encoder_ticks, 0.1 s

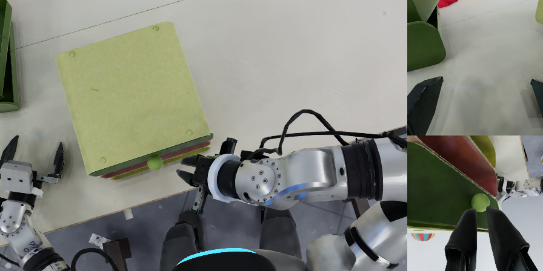R joints -140 -69 92 -41 -38 -32 23, 187 36 214, 31 59 -74, -89 45 -2, 10. L joints -8 44 24 33 -22 -13 -48, 307 321 24, 93 -29 -25, -33 -93 -14, 82. Camera 132 16 824, 16 -3 -99, -19 -98 0
451,1267,3092,1582,1613,1685,2312,10,1952,2545,2317,2420,1797,1902,1498,82

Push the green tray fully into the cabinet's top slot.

407,1128,3070,1546,1667,1577,2274,34,1952,2545,2317,2420,1797,1902,1498,82
